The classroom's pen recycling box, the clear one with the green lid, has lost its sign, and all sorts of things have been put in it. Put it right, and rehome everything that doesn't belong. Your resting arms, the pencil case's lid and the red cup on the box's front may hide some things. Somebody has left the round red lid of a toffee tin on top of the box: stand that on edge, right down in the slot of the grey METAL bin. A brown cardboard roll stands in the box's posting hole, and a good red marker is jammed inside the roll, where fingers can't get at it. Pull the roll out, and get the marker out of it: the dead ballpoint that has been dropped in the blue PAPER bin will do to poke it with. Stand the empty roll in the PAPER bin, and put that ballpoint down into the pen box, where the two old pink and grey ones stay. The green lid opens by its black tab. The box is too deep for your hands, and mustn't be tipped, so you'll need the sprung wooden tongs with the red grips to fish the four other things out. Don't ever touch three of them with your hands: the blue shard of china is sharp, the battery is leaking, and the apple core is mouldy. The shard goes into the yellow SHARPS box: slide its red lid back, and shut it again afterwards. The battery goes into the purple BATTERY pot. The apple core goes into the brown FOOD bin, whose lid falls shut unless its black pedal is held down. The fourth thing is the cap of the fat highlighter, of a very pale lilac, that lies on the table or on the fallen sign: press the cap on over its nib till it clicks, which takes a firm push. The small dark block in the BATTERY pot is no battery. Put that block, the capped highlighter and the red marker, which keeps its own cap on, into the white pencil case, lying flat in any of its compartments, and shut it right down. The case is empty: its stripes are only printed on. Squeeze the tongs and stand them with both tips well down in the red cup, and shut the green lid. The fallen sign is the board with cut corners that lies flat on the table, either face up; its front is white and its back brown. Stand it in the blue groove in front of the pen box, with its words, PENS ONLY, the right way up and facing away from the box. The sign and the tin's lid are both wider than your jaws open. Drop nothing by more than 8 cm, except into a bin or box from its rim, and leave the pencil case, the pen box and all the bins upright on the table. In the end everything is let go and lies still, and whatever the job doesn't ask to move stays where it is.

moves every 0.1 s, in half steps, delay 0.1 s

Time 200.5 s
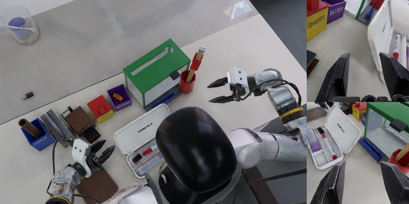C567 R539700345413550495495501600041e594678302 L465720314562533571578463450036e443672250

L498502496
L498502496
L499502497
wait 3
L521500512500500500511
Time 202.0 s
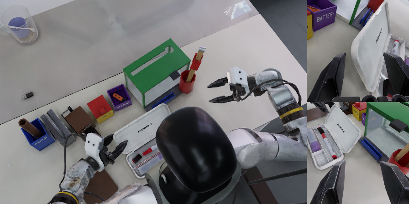C567 R539700345413550495495501600041e594678302 L474719317561534572579464450046e443673250

L527480474524520526500
L526484476529520530500
L524488479530520531500
L521490480530520531500
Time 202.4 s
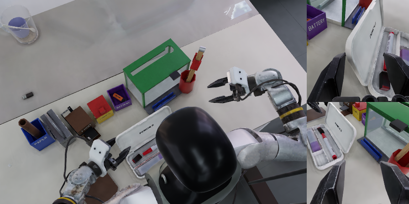C567 R539700345413550495495501600041e594678302 L477716313562534571578484440046e444670248

L521492480530520531500
L519494479530520531500
L521494480530520531500
L519498479529520530500
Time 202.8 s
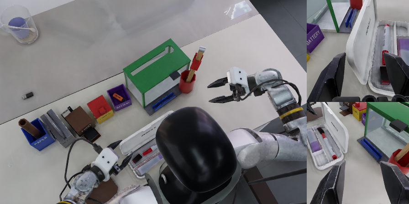C567 R539700345413550495495501600041e594678302 L480716309563534570572509431046e444669246

L517504478529520530500
L517506478529520530500
L517508478530520531500
L522512474527518529500
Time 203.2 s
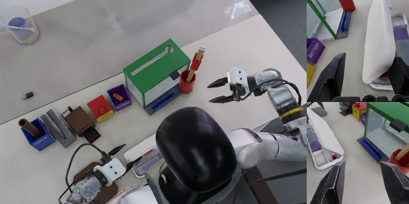C567 R539700345413550495495501600041e594678302 L482716305564534569560534427046e445669245

L525518468524518526500
L527522469516514516500
L523528472508510509500
L517528478502504504500
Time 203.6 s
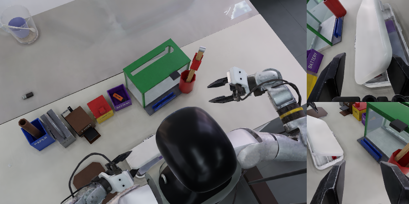C567 R539700345413550495495501600041e594678302 L486719300566534567548550428046e445670244

L513526482
L506518485
L499512486
L488506481
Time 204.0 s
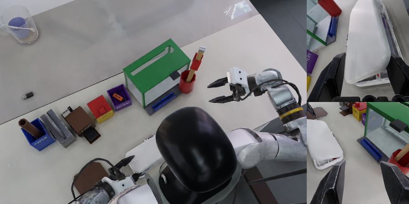C567 R539700345413550495495501600041e594678302 L487723297566534567546552428046e446672244

L481502477
L476502477
L487502483
L489502487
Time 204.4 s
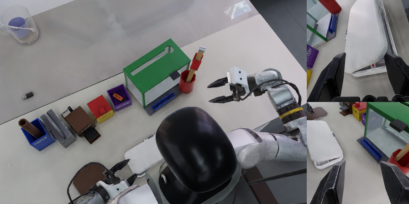C567 R539700345413550495495501600041e594678302 L484723295566534567546552428046e446671243

L491502488
L487502486
L487502486
L487502486
